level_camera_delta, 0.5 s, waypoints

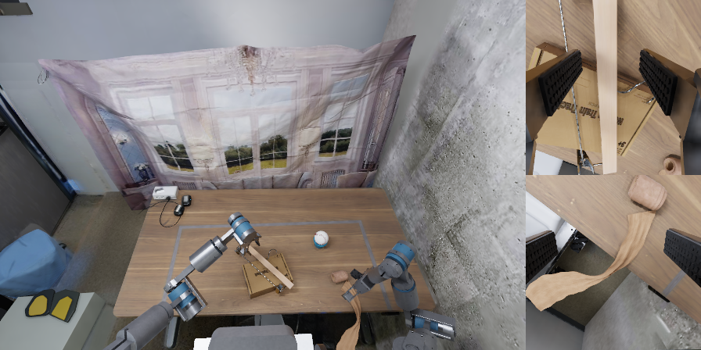R 377 1105 412, -4 98 19, 75 -10 65, 92. L -30 1168 621, 17 97 18, 67 -25 70, 53. Camera 1304, 1 72 69, 100 -1 0

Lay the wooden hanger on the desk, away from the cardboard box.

R500500500500500500500 L503560506500500500501
